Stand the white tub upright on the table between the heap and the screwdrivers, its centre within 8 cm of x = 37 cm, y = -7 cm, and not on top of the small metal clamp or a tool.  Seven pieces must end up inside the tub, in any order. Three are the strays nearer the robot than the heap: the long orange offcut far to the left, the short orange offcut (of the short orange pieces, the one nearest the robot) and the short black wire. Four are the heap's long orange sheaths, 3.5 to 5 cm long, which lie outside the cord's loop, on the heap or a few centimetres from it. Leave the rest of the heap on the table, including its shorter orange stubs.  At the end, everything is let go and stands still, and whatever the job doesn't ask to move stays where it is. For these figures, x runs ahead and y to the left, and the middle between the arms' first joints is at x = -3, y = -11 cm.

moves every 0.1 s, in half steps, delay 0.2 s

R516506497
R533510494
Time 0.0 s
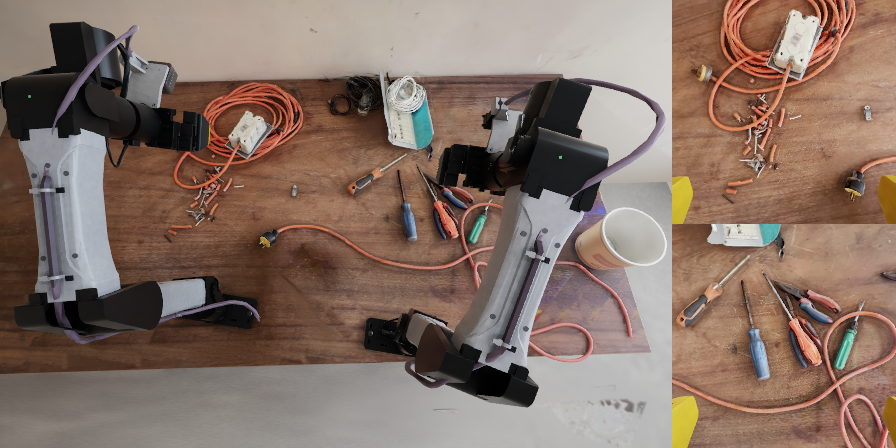C569 R561632324506589546599500486094 L426631343505587549599502487094

R553516491500500498490
R564518493502498498490
R566522492502494500488
R568522492502492500493
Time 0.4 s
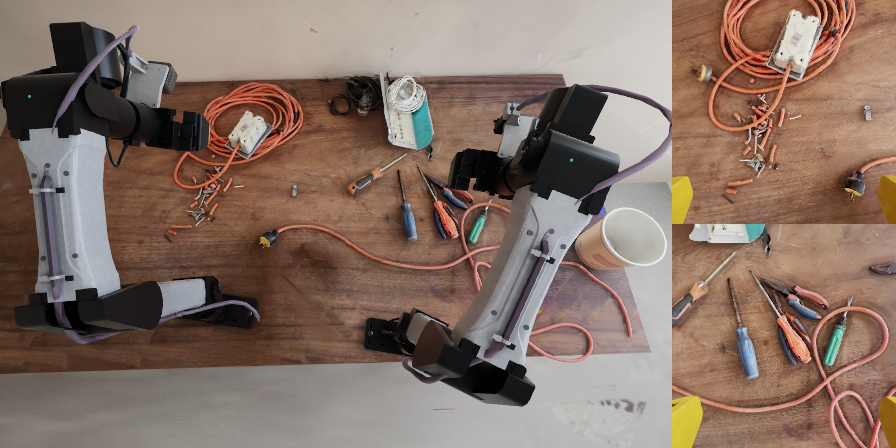C569 R569634322509589544598499482085 L426631343505587549599502487094

R568522492502490500490
R568522492504490499493
R568522494504490499490
R566520494504490499493
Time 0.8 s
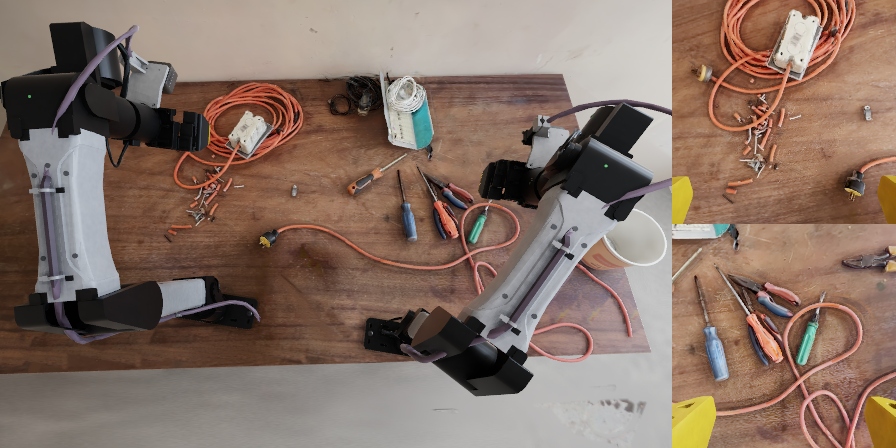C569 R582639319510590543598498481072 L426631343505587549599502487094

R568520494504492497490
R570518494506492497493
R570518494506492497490
R572516493506492497493
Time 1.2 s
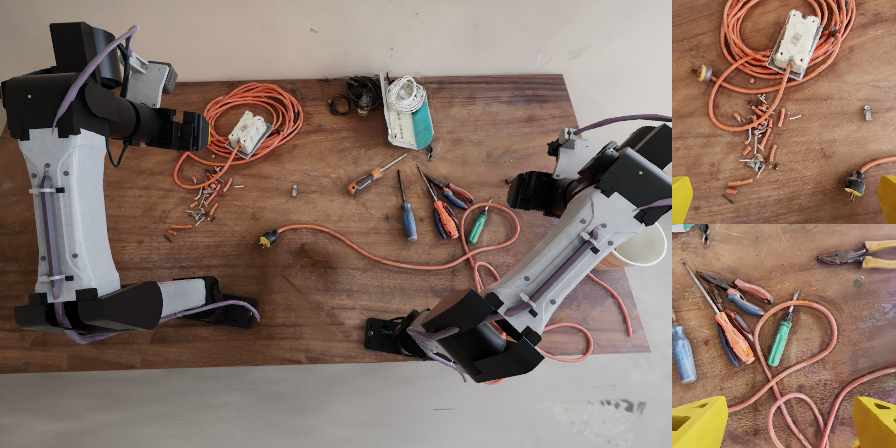C569 R595643317511590543598497481060 L426631343505587549599502487094

R572514495506492497490
R577508497507494495493
R579500498509494492492
R581498498511494492495
